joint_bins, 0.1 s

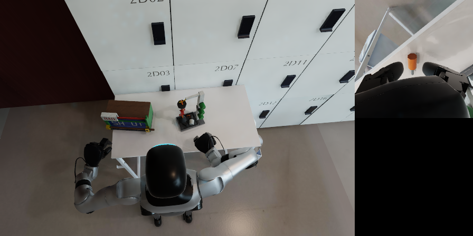R joints -52 -69 117 -30 -36 63 -27, 248 -183 42, 31 -27 -91, 67 74 1, 29, tips -15 66 127, -16 104 125, -50 44 58. L joints 10 68 -20 26 32 -40 70, 246 287 127, 63 -46 -62, 54 -31 78, 16, tips 8 71 122, 9 94 127, 46 41 54. Camera -126 -34 1085, 46 -1 -89, -7 -100 -2

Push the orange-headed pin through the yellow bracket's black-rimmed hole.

128 128 128 128 127 129 129 97 128 128 128 128 128 128 128 128 128 128 128 128 128 128 128 128 59 128 128 128 128 128 128 128 128 128
